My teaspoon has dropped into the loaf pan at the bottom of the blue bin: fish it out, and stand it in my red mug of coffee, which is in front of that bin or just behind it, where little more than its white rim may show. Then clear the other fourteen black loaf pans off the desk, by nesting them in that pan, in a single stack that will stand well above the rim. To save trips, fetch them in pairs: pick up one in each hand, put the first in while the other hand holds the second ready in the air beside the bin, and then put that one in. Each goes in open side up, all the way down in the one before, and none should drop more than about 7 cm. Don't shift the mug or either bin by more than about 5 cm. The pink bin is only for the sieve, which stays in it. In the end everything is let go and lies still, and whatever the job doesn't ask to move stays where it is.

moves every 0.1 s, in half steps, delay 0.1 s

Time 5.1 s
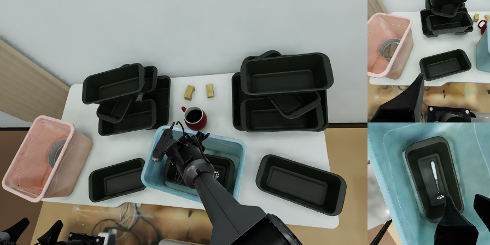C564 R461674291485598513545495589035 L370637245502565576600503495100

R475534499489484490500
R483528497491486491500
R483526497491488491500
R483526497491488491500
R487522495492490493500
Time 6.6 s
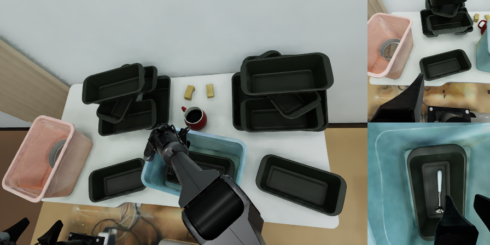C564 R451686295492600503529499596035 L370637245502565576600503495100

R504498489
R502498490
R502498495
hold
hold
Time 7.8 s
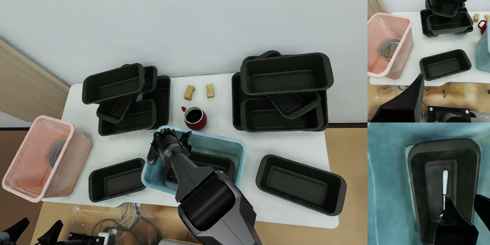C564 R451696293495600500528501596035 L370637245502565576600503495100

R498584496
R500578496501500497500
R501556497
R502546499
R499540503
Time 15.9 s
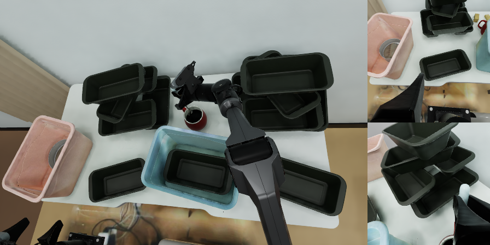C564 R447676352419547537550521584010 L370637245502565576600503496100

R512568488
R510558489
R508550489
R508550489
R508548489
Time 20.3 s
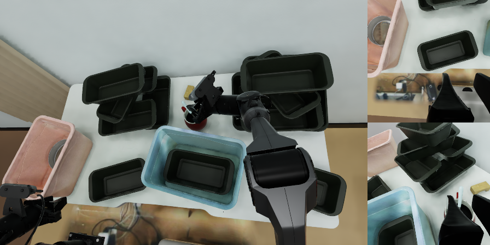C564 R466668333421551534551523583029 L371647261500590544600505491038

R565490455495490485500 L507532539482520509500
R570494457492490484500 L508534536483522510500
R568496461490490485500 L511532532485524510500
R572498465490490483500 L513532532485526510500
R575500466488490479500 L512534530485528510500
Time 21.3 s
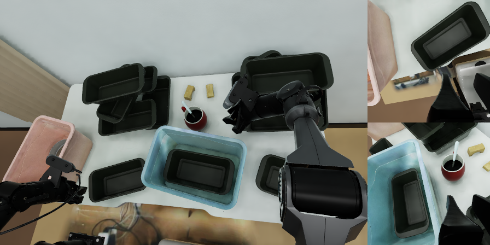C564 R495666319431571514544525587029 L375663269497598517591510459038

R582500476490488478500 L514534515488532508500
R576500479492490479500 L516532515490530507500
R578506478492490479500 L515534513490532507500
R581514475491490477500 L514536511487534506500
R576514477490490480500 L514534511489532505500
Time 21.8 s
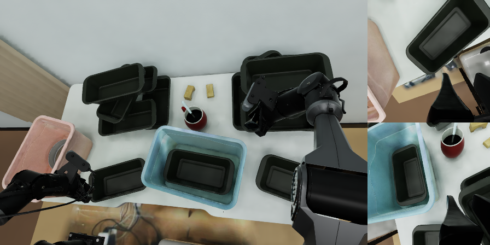C564 R509667314439579505541526588029 L377670271496599509582509443038

R577522476491492482500 L515534508489532505500
R578530474491492482500 L516536506489532505500
R572534474492492484500 L514534506489532505500
R572540474492490484500 L515534504489532505500
R571544473492490484500 L514536502489534505500
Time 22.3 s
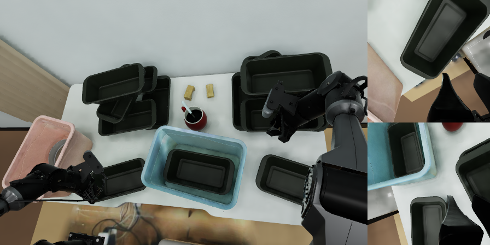C564 R524671308448586497539526588029 L379678271494600501568505427038

R568542474493492486500 L513534500491532504500
R567548472494492487500 L515534499491532504500
R568554472494492487500 L514534498488534503500
R564554472494492487500 L514532498488532503500
R564558472494494487500 L513534496488534503500
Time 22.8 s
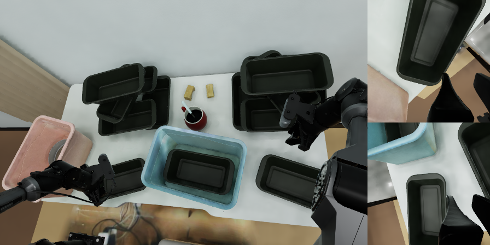C564 R538680301456589490537528589029 L381685270490599493550499413038

R561558471494494487500 L513534496490532503500
R558554472495494489500 L512530497490530503500
R543542479496494491500 L510522497494522501500
R536536483497494493500 L508518498494520501500
R532534487497496493500 L507516497494518501500
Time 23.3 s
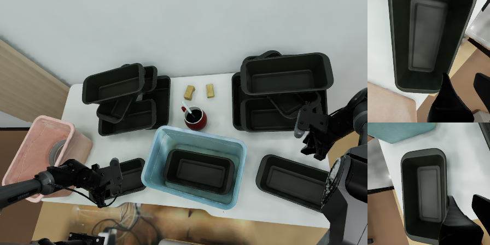C564 R548687296461591486536529589029 L383691269488599489535494407038

R530532488499496494500 L507514497494518501500
R528528489499496494500 L507512497496516500500
R524526491499496494500 L506510499498514501500
R522524490497496495500 L506510499498512501500
R520524490497496495500 L504510498496510502500
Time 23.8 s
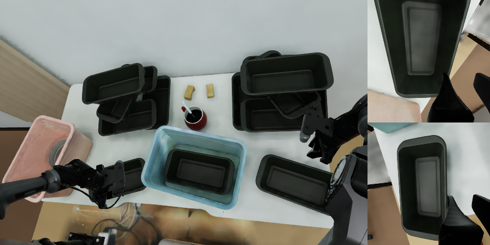C564 R551690294463592485536529589029 L384693268487598487528491404038

R520524490 L503510496496510500500
R521522492 L505508497496510500500
R515518495 L504506500498508501500
R513516498 L504504500500506500500
R509514500 L504502500
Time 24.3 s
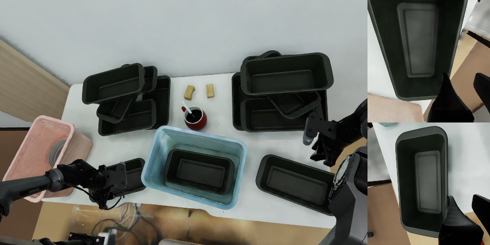C564 R554692293464592484535530589029 L384694268486598486524490403038

R507512501
R507510501
R507510501
R507508501
R505506502
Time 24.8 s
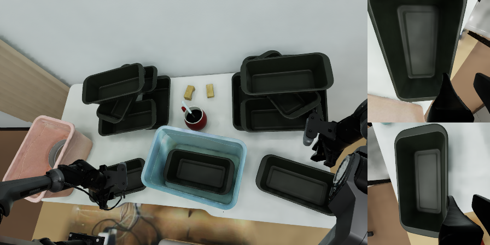C564 R554694293465592483535530589029 L384694268486598486523490403038

hold
hold
hold
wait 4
R493512495500500500508 L498514496498500501506
R488526488500500500508 L497526495498502501506
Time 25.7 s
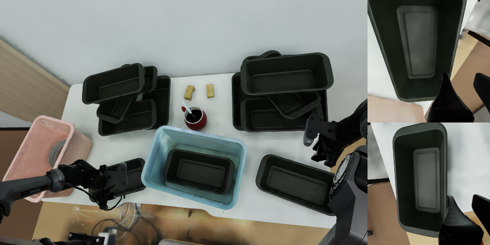C564 R555694293466593484535529589033 L384695268486598486522490403040

R477546480498500501505 L496544491
R470556474 L495550489
R469556477 L494550487
R473540484 L494534492
R475532490 L494528492
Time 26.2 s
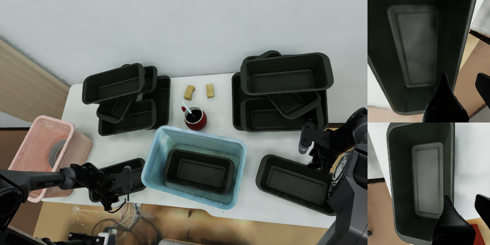C564 R552703289467593483535529589038 L384704266485598486520489403043

R476528492 L494526492
R479528492 L492524493
R479524492 L492520493
R480522492 L492518493
R480520490 L492516493
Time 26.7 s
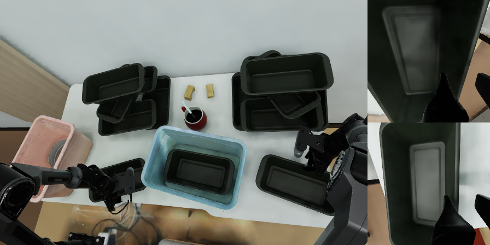C564 R551708289467593484535528589038 L384709266486598487519490402043

R480520490 L492516493
R480518492 L492516493
R481514493 L492510493
R483508493 L493504495
R486504494 L493502495
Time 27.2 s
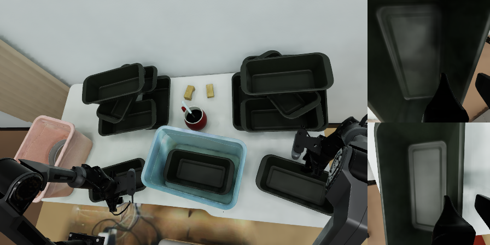C564 R550711288467593484535528589038 L384711266486598487518490402043

R486502494 L493500495
R486502494 L493500495
R486502494 L493500495
R488502494 L494500496
R494502496
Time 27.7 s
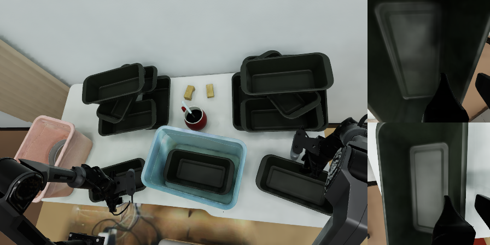C564 R549711288466593483535529589038 L383711265486598487520490403043

hold
hold
hold
R500500500500498500462 L500500500500500500460
R500500500500498500462 L500500500500500500460
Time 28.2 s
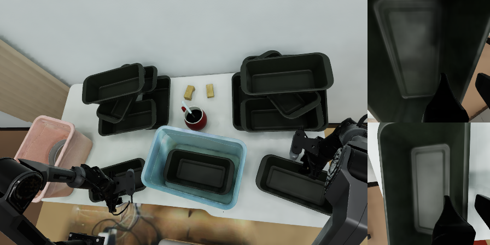C564 R548711287466592483535529589023 L383711265486598486521489403028

R500500500500498500478 L500500500500500500472
R501500502502500499494 L502500499500502500486
R501500502502500499494 L502500499500502500486
R501500502502500499494 L500500500500502500486
R500474500 L499494498
R500448500 L501488497
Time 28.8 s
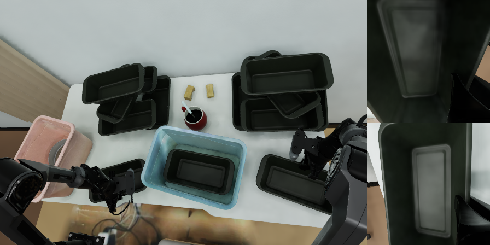C564 R548711287466592483535530589007 L383711265486598487522490403014

R493424495504502498494 L500482496502504499490
R489406490503504496494 L499476494
R482400482503508496494 L498472492503504501490
R486428485500506500494 L497480490
R485430483504506498494 L498476487
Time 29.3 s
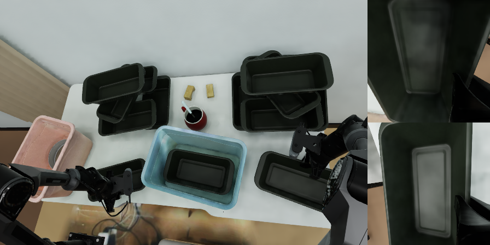C564 R546697286468594488537525589007 L383708266487599490521493402011

R482422482505508497494 L498470486502502504490
R479408479509510496494 L497462484
R485430487505508497494 L497472484
R482432486507508497494 L497472484499502503492
R480424485511508495494 L497468484499500503493
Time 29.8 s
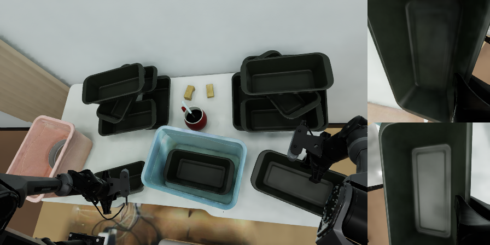C564 R544684284471595494541518589007 L383702264486599492520495402007

R476410483515510495494 L498462486501502502494
R481432489512508497494 L500470491
R472434491511506499494 L504470494504502500494
R461430492513506498494 L504466494
R454418491516506497494 L503460492504500500494
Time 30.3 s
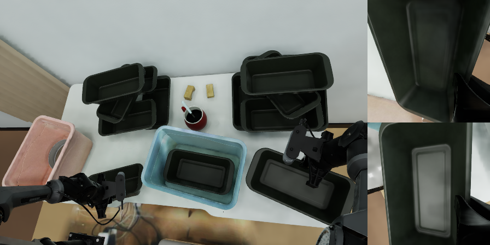C564 R540672282475597503544508590007 L382697262485599493519496402007

R465438492511504499494 L504470494
R455448499508502503494 L503470492503502501494
R440450504507498505494 L503466492
R426444507510496506494 L503460492504502500494
R446458504507498505494 L503472492
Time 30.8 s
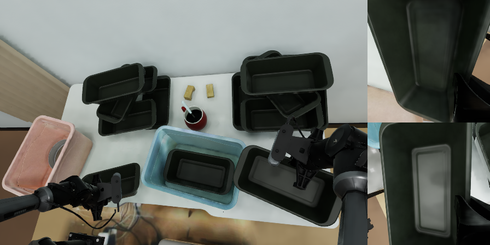C564 R529660282475596511541500591007 L381690261485599496519499402007

R442470508501498506494 L503472492
R431476513497494508494 L503468492503500501494
R416474520496492511494 L503460492504502500494
R442476519499494507494 L504470494
R441482521497496508494 L504470494504502500494
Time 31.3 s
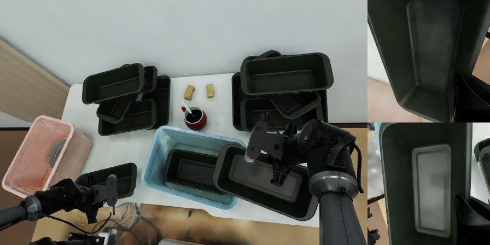C564 R515657284471595509534502594007 L381685260484599499518502402007

R433486523494494510494 L505466493
R418488528492492511494 L505460491504500500494
R439488520494496510494 L504470494
R439486520495496507494 L507468497505500497494
R431486522493496508494 L510464497507500497494
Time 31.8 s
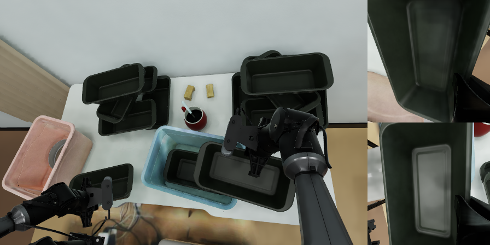C564 R503657288466594503528507596007 L381680258483599501517504402007

R417486526493494508494 L509458496508500498494
R441486520495496507494 L508468498
R439486520495498507494 L508466498506498499494
R431484522493498508494 L511462499510500497494
R417484526493496508494 L511456499510500497494
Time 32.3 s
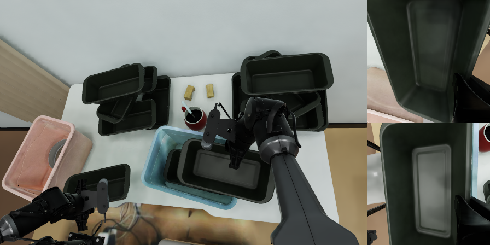C564 R491657292464593497522512597007 L381675256483598504517507402007

R438484519495498507494 L510466502508500498494
R438484519495500507494 L511466499510500497494
R430484520495500507494 L511462499513502498494
R417484526495500509494 L511456499514502498494
R437482517495500509494 L508464503511502499494
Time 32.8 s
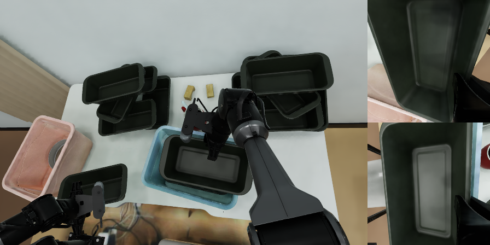C564 R477657297461592492518516597007 L382669255483598510516512402007

R444502513497504504494 L510466502513502498494
R444522513 L512464501515502499494
R442532517 L514462502515502499494
R459548517505506496494 L514466502515502499494
R476558516509508491494 L512468503515502499494
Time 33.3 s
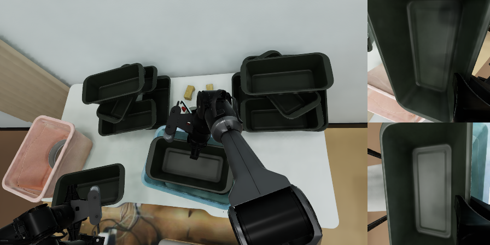C564 R465664298461591489517519597007 L383664254482597517514520403007

R488568512510508489494 L512470503517502498494
R496548506507508492495 L511474504514500498494
R498550505507506492495 L511478504513500496494
R496556506509504491495 L513480505514500498494
R496564506511504490494 L515480504514502498494
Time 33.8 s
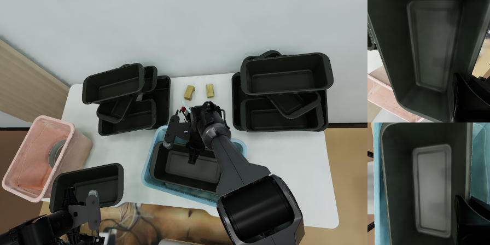C564 R463678298467594494521513597007 L385661253482595526513528405007

R496550506510504493494 L511482504513502498494
R497540508508504494494 L508484503510500497494
R495532509507502497495 L506486504508500498494
R495528509507502497495 L506488504508500498494
R497522508507502497495 L506488504508502498494
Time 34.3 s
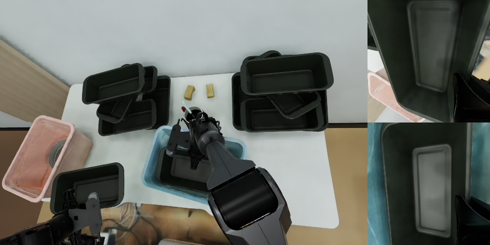C564 R463690298472596498521508597007 L386660253483594531512533406007

R499516507505502497495 L506488504506502499494
R499512507505502497495 L504490503
R499510507 L502490504
R496510506 L502490504506500499494
R496510506504502498495 L504490503506500499494
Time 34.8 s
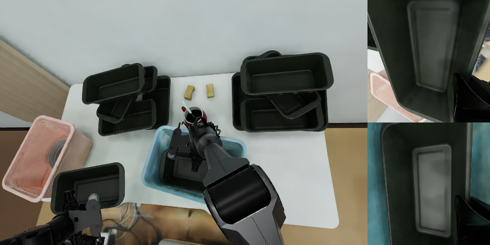C564 R463694297474597500521506598007 L387660253483593532511535407007

R496508506 L502490504
R499504503 L502492504
R501504502 L504494503
L505496502
L504496500
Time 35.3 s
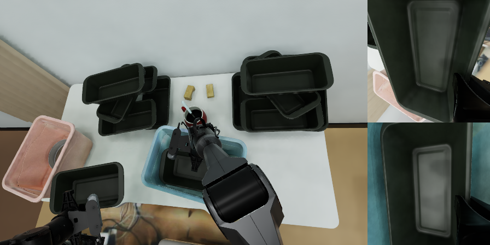C564 R462695298474597502520504598007 L387659253483592534511536408007

hold
hold
hold
hold
R500502500500502500517
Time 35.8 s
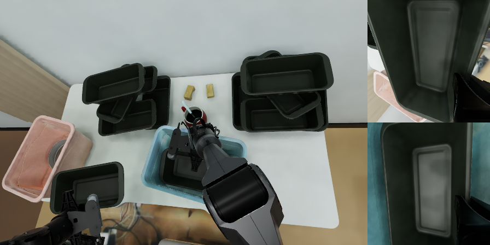C564 R462695298474597502521504598007 L387659253483592535511537408007

R500502500500502500517
R502502499500502500512
hold
hold
hold
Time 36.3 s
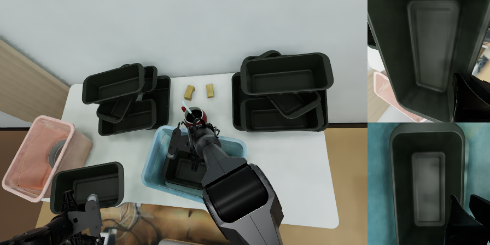C564 R462695299474597502522503598022 L387659253483592535511537408007

hold
R501458497
R501414497
R499418498
R496436506
R493462512507496501500
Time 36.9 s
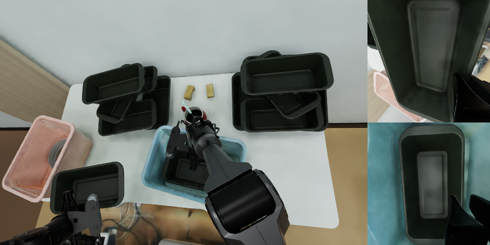C564 R463689297475597499523507597022 L387659253483592535511537408007

R493470512507496501500
R492470515508496503500
R491470513506498504500
R493476512506498504500
R495484507
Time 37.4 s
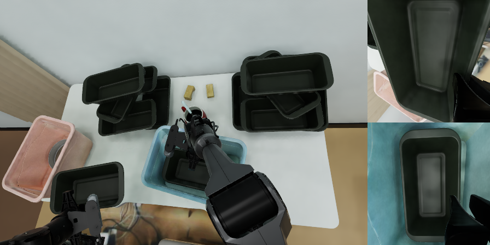C564 R463686298475597501523505597022 L387659253483592535511537408007

R497492504
hold
hold
hold
hold
R508474503500500500516 L524502508500504500494
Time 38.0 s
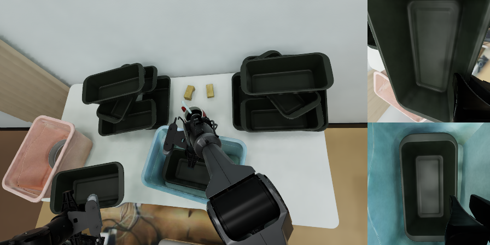C564 R462684299474597502522504597022 L387659253483592535511537408007

R514446506500500500516 L550502516498506501494
R522424509500500500507 L575504522500510500494
R528418511 L587508525500512500494
R532420511 L590508526500514500494
R526444508 L565508520499510498494
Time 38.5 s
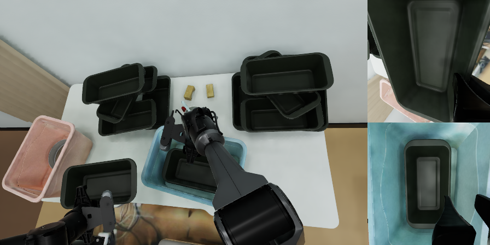C564 R464672300474596502520503598037 L398659257483592535507537407007

R534448510501502497500 L562506519497510499494
R542444513500502496500 L569508520498512501494
R551436518502502495500 L582508523498512501494
R540452514 L562508519498510501494
R549462519504498494500 L564508518498510501494
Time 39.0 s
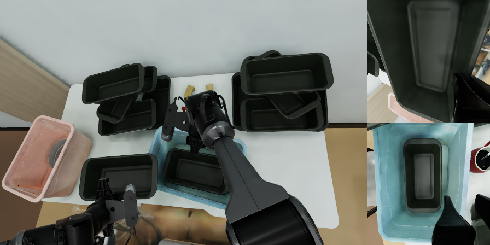C564 R472657303475597504521501598037 L414660262485592535501536407007

R560468524505498493500 L569508520498512501494
R575464531506498490500 L579508522498514501494
R559472525505498493500 L561506517498512501494
R561482526505498493500 L561508517498512501494
R569492529506496490500 L569508518498512501494
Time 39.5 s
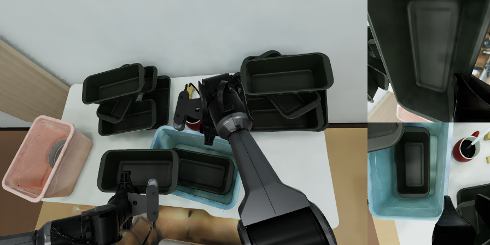C564 R483651308480598508519496598037 L427660266487593536495535407007

R581494534508496489500 L579508522496512502494
R564496527506496490500 L561506515496510502494
R565500529506496490500 L557510513496510502494
R571504532506496490500 L561512515495510503494
R582506536508496489500 L573514518495510503494
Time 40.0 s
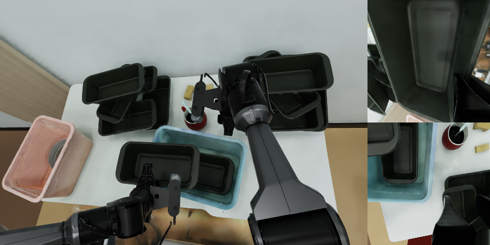C564 R495649314484598513515490598037 L440661270489593536488535407007

R565510529505498491500 L555512513495508503494
R565514529505498491500 L544530514490506503494
R572514534506496490500 L543546515485506505494
R581512539508496489500 L546558518482506504494
R565512533507498492500 L534546515486504502494
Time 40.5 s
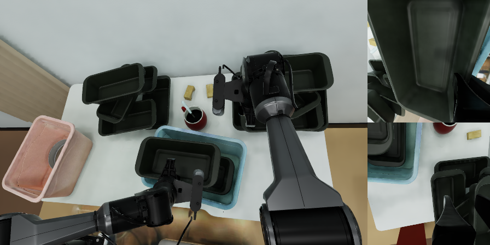C564 R509648319490598517511484598037 L452667273489594532482530406007

R566512535509498491500 L521554512484502503494
R572512539508496489500 L512566512479502503494
R577512541510496489500 L511576510477502502494
R565512533507498492500 L508564507480502501494
R556512529505498493500 L509552509484500499494
